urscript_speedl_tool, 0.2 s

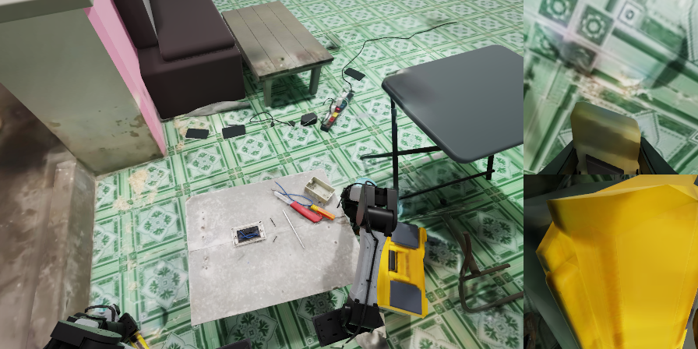R 476 1001 299, 74 49 -46, 46 -87 -18, 98. L -455 1026 -45, 6 100 -7, 66 1 75, 35. Camera 893, 0 86 50, 100 0 0

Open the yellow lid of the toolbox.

speedl(in_tool([0.007, 0.023, 0.036, 0.00, -0.04, -0.01]), a=5) # right
rq_move(0) # right
speedl(in_tool([-0.038, 0.095, -0.182, -0.15, -0.06, 0.13]), a=5) # left
rq_move(255) # left
